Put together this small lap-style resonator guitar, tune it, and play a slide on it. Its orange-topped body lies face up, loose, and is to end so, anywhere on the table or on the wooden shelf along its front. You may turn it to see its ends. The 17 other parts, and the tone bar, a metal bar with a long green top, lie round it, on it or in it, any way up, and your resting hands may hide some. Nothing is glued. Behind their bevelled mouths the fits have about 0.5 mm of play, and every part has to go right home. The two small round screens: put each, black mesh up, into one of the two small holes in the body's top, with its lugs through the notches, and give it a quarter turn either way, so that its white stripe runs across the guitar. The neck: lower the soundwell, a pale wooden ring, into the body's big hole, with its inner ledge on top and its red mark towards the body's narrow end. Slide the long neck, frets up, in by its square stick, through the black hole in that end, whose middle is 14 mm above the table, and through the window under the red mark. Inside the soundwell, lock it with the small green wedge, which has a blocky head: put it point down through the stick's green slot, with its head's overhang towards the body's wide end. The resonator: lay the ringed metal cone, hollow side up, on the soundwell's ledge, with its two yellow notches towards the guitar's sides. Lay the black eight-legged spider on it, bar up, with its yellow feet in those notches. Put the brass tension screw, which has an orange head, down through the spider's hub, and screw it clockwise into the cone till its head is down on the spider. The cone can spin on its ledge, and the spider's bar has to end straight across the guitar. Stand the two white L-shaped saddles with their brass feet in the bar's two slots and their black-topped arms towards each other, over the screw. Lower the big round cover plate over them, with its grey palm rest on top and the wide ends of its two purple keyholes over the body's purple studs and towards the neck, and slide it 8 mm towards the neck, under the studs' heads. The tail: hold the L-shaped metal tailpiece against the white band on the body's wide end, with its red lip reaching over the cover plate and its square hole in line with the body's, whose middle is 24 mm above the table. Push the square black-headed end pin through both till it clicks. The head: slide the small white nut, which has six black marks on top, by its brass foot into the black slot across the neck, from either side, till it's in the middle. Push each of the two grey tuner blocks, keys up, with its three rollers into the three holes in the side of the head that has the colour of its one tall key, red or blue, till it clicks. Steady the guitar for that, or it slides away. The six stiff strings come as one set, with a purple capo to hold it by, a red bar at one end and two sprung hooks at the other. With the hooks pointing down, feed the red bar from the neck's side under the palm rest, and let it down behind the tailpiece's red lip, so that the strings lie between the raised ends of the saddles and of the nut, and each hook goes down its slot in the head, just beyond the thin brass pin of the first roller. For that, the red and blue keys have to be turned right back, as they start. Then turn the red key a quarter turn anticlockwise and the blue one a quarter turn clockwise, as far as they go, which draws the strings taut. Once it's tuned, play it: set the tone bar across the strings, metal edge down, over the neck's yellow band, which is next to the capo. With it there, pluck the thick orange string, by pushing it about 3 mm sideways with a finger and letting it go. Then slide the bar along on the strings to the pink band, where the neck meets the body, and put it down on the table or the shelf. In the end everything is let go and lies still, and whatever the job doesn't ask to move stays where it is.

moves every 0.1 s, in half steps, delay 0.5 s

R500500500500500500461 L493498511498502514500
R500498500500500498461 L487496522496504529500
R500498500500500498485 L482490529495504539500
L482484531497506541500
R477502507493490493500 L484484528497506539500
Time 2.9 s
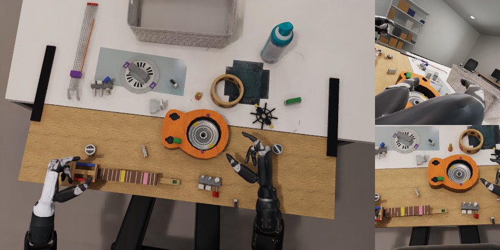C579 R533723277414491551549454574066e552747174 L430720259597485517478438575060e399745165

R455506512482480488500 L484486530497506539500
R444508515480474484500 L486486528497506539500
R446508515482474482500 L484486530497506539500
R447516515482476482500 L486486530497506539500
R449518515482476482500 L486486530495506539500
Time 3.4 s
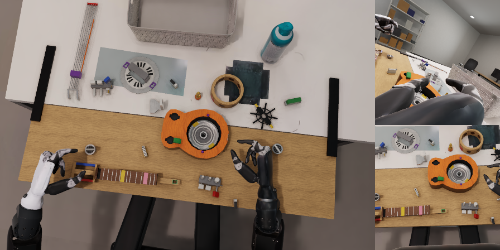C579 R532724277414492551548455575025e552747175 L426720265598510515494440580060e389740170

R450520517480474483500 L486486530495508539500
R452522516480474483500 L486486530497508539500
R454520518482476482500 L484486532497506539500
R454522518482476482500 L484488532495506539500
R472512514488484487500 L492488519497504525500
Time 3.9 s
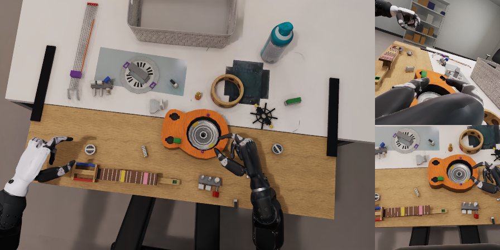C579 R519729280406510532527466590025e557744183 L421719272591541511515446583060e376731181

R479512513491486489500 L494488517499504520500
R479520509489486489500 L492494517497504523500
R479524509487486490500 L492494519497504523500
R485512508493490493500 L494490515500502514500
R487508506495494495500 L497492510500502512500
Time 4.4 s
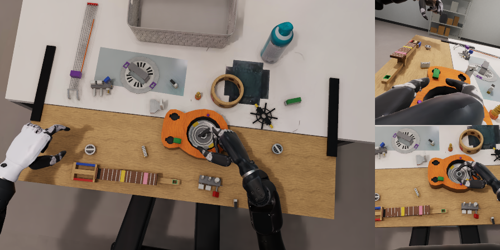C579 R508735283404526509504481598025e560740195 L418718279574567504533458584060e367720192

R486508502497494496500e485500512 L497496510498502514500
R486508502497494496500e483502510 L497496510498502514500
R484506502498496498500 L497494510500502512500
R484504502498496498500 L497496510499502510500e505496520
R484506502496496497500 L495496509497502510500e505498520
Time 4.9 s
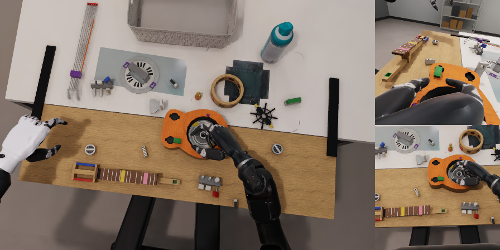C579 R503740284405532497494490599025e560737202 L416717282563577501541466585060e364713199

R488506502497496496500 L499496508499502508500
R492502501 L503494506
R496500501 L504496501
L504500497
L504500497
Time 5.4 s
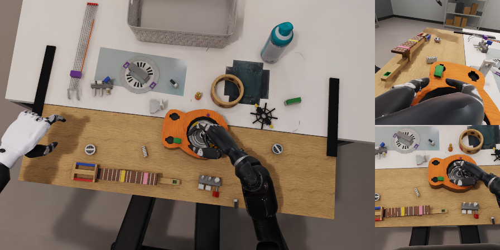C579 R501742284406534494491493599025e558736203 L414717285555584499544472585060e363710202

L504500497
hold
hold
hold
R492504499
R484506498
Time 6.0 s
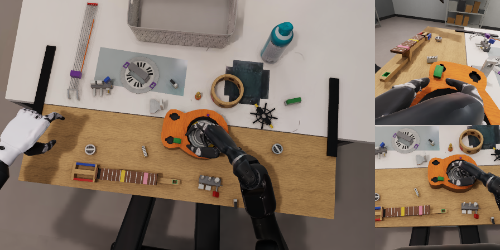C579 R500743285407536492489494599025e558736204 L414716286553585499545473585060e363710204

R482508498
R486506500
R490504501
R488504502
R488504502e477510497
R490506501e477510495
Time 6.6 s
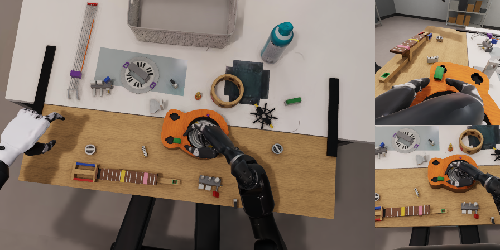C579 R498743284407536491488494599025e556736205 L414717285553585499545473585060e363710204

R492502499
R496502499
hold
hold
hold
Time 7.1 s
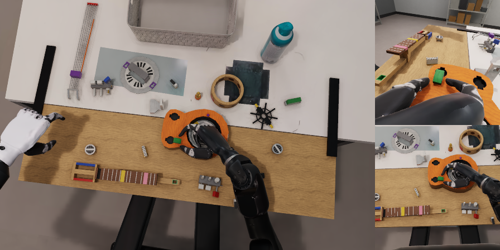C579 R495745284407537491488493599025e554737205 L414717285553585499545473585060e363710204

hold
R502500502498502502474
R502500502498500502474
R500500500500500500491
R502500500500500500491
R500500500500500500491
R500492500
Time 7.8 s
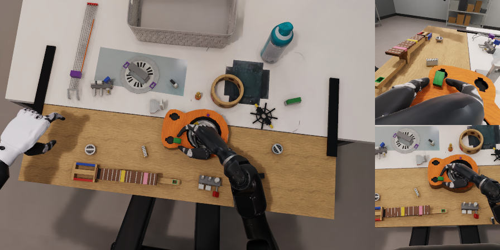C579 R494745284407536492489494599020e552738204 L414717285553585499545473585060e363710204

R500484500
R500464500
R500448500
R498458500
R500480502e491500505
R502496502e488504500
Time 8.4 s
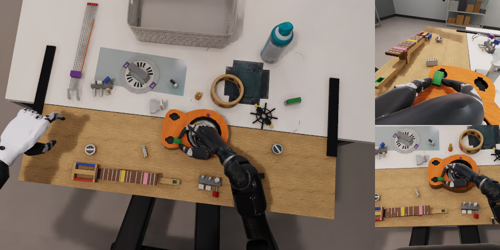C579 R494745284407535492489494599014e552738205 L414717285553585499545473585060e363710204

hold
R496498499
hold
hold
R506480499503496494491
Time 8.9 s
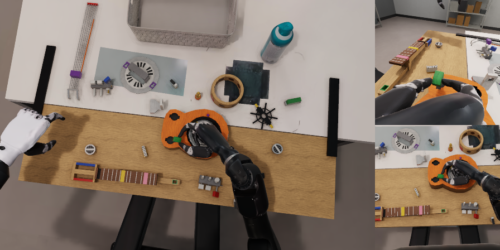C579 R494738284407536492489494599014e552737206 L414717285553585499545473585060e363710204

R514462498508492485491
R530466500513488474491
R545484502516486466491
R551498501515484462491e535472520
R553502501515484460491e530474516
R547498502516486466491
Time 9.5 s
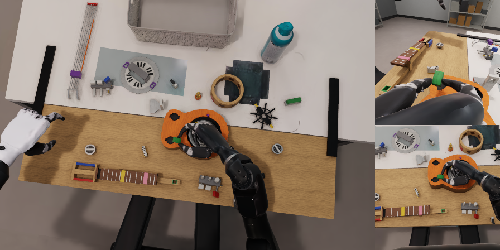C579 R494736283408537490486494599014e552736207 L414717285553585499545473585060e363710204

R549500502515486464491
R550504497515484462491
R550502499515484462491
R550502499515484464491
R548504500515484464491
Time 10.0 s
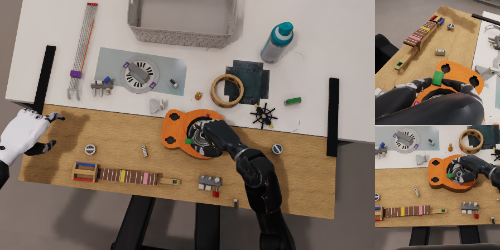C579 R503735283424563484471489595014e560730212 L414717285553585499545473585060e363710204

R548504498515484462491
R548504498513484462491e545456506
R548502498513484464491e547452504
R553502501517484463491
R553500501517484463491
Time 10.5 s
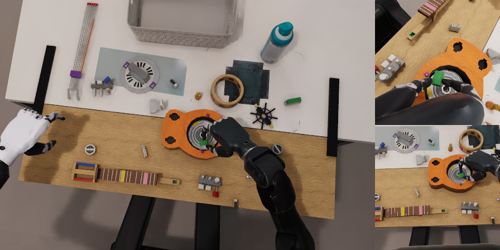C579 R513736282449584485455488588014e570723214 L414717285553585499545473585060e363710204

R548502500515484464491
R546502498515484464491
R546504498515484464491e538452497
R544506498515484464491e540448497
R550504499515484462491
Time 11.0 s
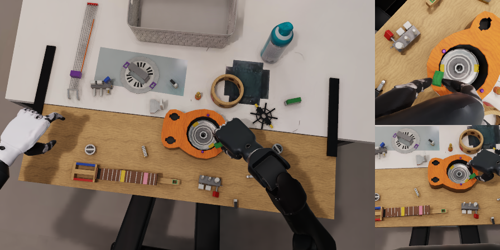C579 R524739281479597490440495579014e579714214 L414717285553585499545473585060e363710204

R548504500515484464491
R542510497516482466491
R538520495514482466491e524464495
R533526494512484466491e520462499
R532528498514486466491
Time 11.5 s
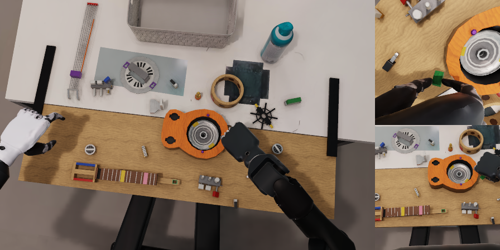C579 R535742280511599502429506570014e586706214 L414717285553585499545473585060e363710204

R520522501512486472491
R508522497507488479491
R503522496504492485491e501482510
R499520496503496492491e502480512
R502512502503496494491
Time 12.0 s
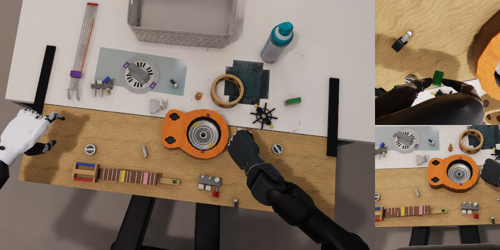C579 R545747279539590517424521561014e590700213 L414717285553585499545473585060e363710204

R505506507505496495491
R504510503503498496491
R502514502503498494491
R502512500e497490508
R498506498e499488508
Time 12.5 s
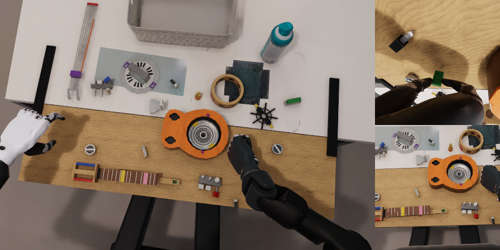C579 R547753278550583525423530556014e590699213 L414717285553585499545473585060e363710204

R498496502
R499492506
R501496504
R498498502
R498498502
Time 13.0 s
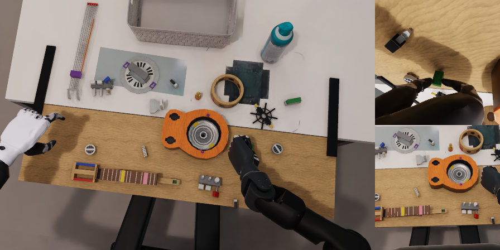C579 R548756279554580528423532556014e590698214 L414717285553585499545473585060e363710204

hold
hold
hold
hold
R498506500
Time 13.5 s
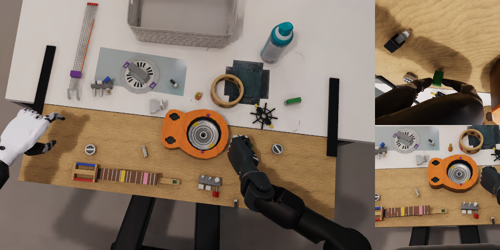C579 R548755279554579529423532556014e590698215 L414717285553585499545473585060e363710204

R498512500
R498516500
R498516500
R498518498
R498512498
R499512494
R499510494
R499510494
R499510494
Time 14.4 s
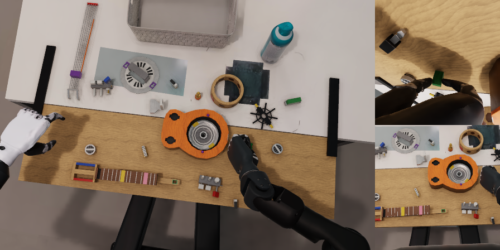C579 R547757280553579529423531556014e589698215 L414717285553585499545473585060e363710204

R499510494
R499510494
R499510494
R499510494498500500519
R499510494498500500519
R499510494498500500514
R500504498
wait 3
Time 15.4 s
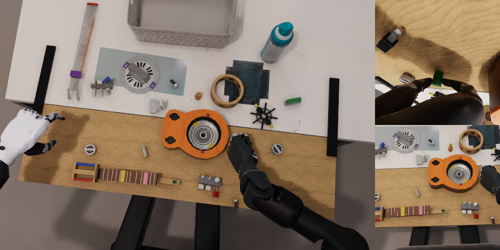C579 R547757280553579530423530557018e589699215 L414717285553585499545473585060e363710204

R498490498
R496484499
R491468495
R491454495
R494462499
R501480504
R504494501
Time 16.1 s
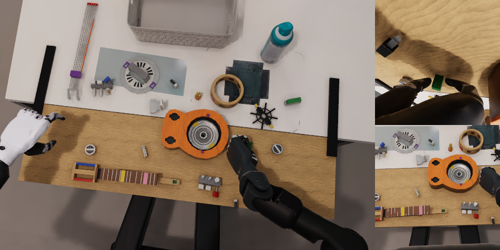C579 R547758279553580529423531556022e589699215 L414717285553585499545473585060e363710204

R506498499
R506498499
R506498499
hold
hold
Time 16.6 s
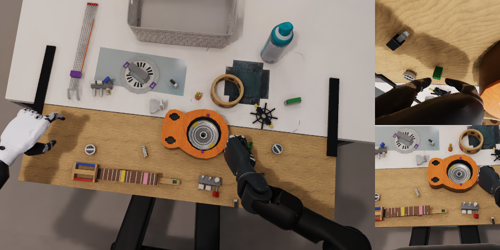C579 R544752278552580530422530556022e589697216 L414717285553585499545473585060e363710204

hold
hold
hold
R503482496504496501521
R507466489508492503521
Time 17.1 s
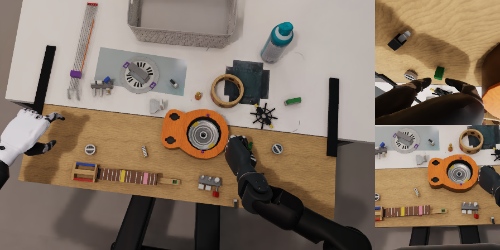C579 R545752278553580529423531556022e590696215 L414717285553585499545473585060e363710204

R525474489517484504512
R537492489525480503500
R552512483525482503500
R555524477521480503500
R555528477521480503500
R558528478523482503500
R556528479523482503500
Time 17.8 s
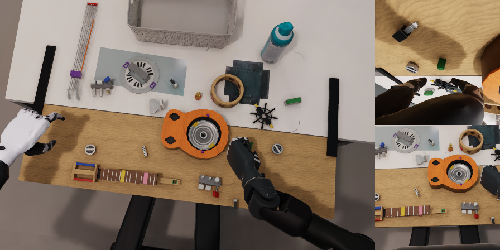C579 R546746278548577541418523552040e594694211 L414717285553585499545474585060e363710204

R554530479521482503500
R538524483510490501500
R532522486510490501500e503528459
R521512493515486504500e499536460
R531520490513490504500
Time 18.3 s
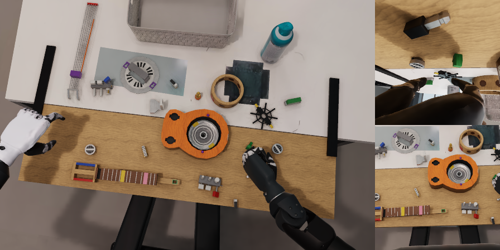C579 R556748276534566567408509538040e602694195 L414717285553585499545474585060e363710204

R519522487506494503500
R512516496506496501500
R506510503506494501500e489536481
R507510505506494501500e487540479
R508516501504496503500
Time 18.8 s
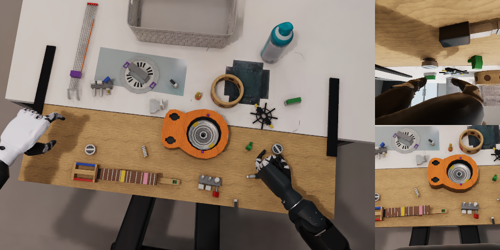C579 R565751274524556579404502528040e604698186 L414717285553585499545474585060e363710204

R506520499504494503500
R504512501504496501500
R500504502e490524487
R494502499e492520487
R493504495
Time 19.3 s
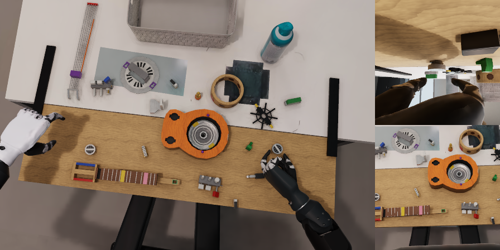C579 R569753275520551583403500524040e603704182 L414717285553585499545474585060e363710204

R493506493
R494504497
R496502499
hold
hold
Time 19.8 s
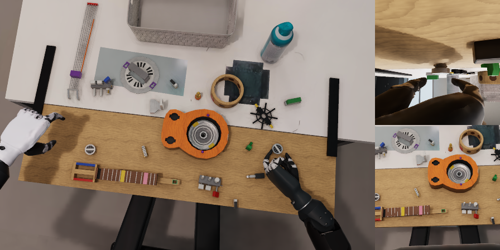C579 R570754276520549585403499523040e601707181 L414717285553585499545474585060e363710204

hold
hold
hold
R501504510
R502508516
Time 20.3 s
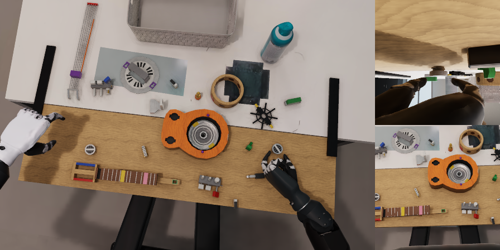C579 R569755275518550585402499522041e601708181 L414717285553585499545474585060e363710204

R503508520
R500504516e486524502
R502504516e484526500
R504506514
R503512510
R501508510
R501504510
R501500508e492514499
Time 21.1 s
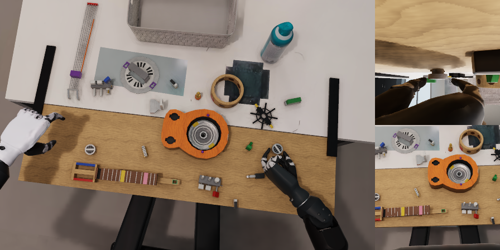C579 R570756278518549585402500521041e599711182 L414717285553585499545474585060e363710204

Re493512495
hold
R499504496
hold
hold
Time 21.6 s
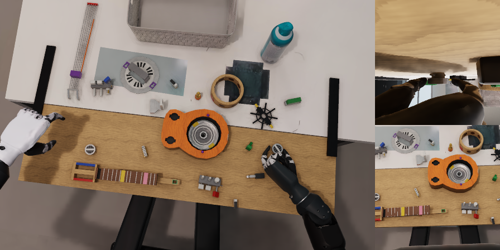C579 R570758280518550585402499521041e597713183 L414717285553585499545474585060e363710204

hold
R500500500500498500460
R500500500500498500460
R500500502500500500473
R502500502500500500473
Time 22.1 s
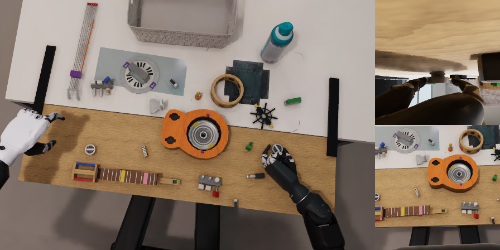C579 R570758280518550585402499521041e596715183 L414717285553585499545474585060e363710204

R502500502500500500473
R502492500
R500484500
R498464500
R502448502
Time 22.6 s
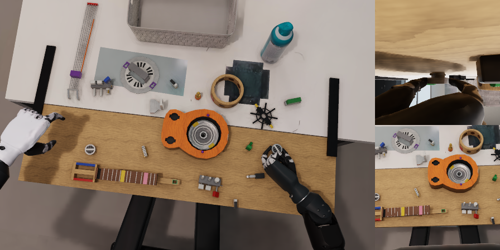C579 R570758280517550585402499521033e596715182 L414717285553585499545474585060e363710204

R504458501
R504478501
R502496502
hold
hold
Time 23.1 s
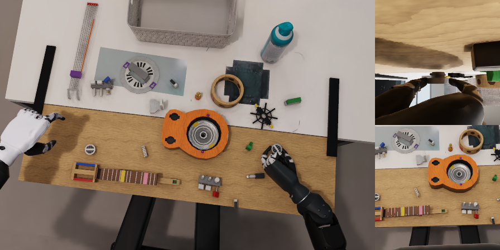C579 R569755280517551584402499520033e597713182 L414717285553585499545474585060e363710204

R480478503500494500490
R460458503500488500490
R438458506502482500490
R428472507502480500490
R426486506500478500490
R422488506502478500490
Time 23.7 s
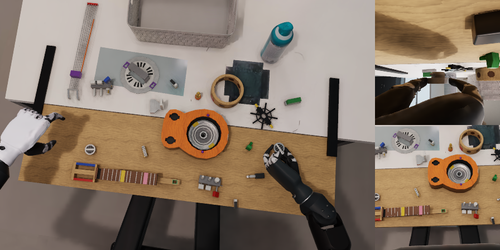C579 R569751280517550585402499520033e599710182 L414717285553585499545474585060e363710204

R418488509502476500490
R416490507502476502490
R416488507502476502490
R416490507502476502490
R416490507502476502490
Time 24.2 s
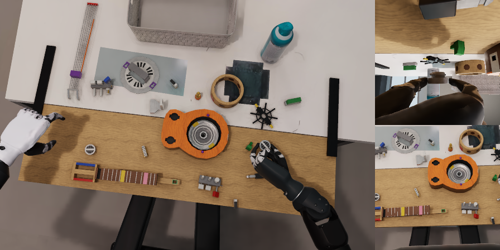C579 R556744281505551586400499507033e599708186 L414717285553585499545474585060e363710204

R418488507502476502490
R416490507500476500490
R418490507502476500490
R418488507502476502490
R416488505502476502490
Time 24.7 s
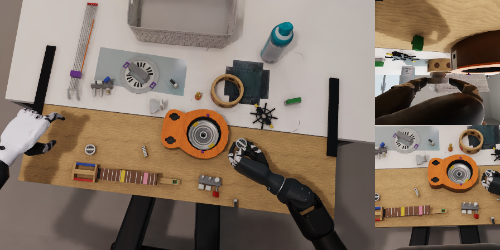C579 R538743282489550586401499488033e595710194 L414717285553585499545474585060e363710204

R418488507502478500490
R416488505500476502490e465490557
R416488505500476502490e461486560
R418486509504476499490
R422486508504478501490
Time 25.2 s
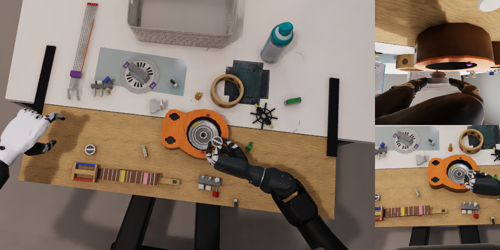C579 R520741283474550582405499470033e589712204 L414717285553585499545474585060e363710204

R430488505502482502490
R442494504502484502490
R454496502502486500490
R462498501500490500490
R470502500500492500490
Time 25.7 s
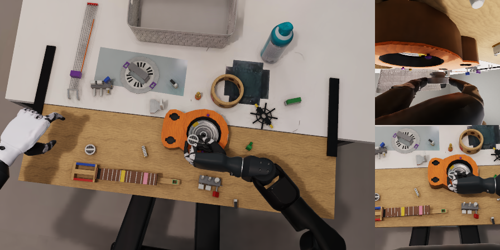C579 R502740284459550576411499454033e581710216 L414717285553585499545474585060e363710204

R478508499500494500490e486492516
R484512498500494500490e490492513
R486510500
R486508500502496502490
R484508498502494502490
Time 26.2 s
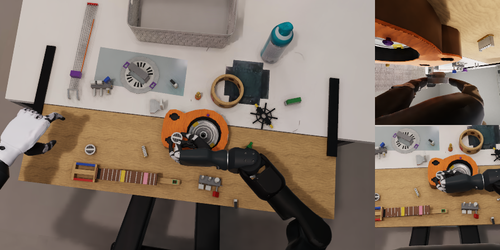C579 R492739285452550572416499445033e573710222 L414717285553585499545474585060e363710204

R488508498
R492504497
R496500497
R497498496
R498498498
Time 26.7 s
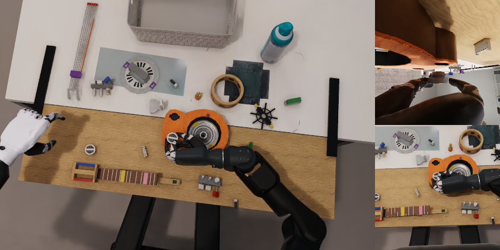C579 R489742286450550571418499443033e570710225 L414717285553585499545474585060e363710204

R498500498
hold
hold
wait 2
R498506498
R498512498
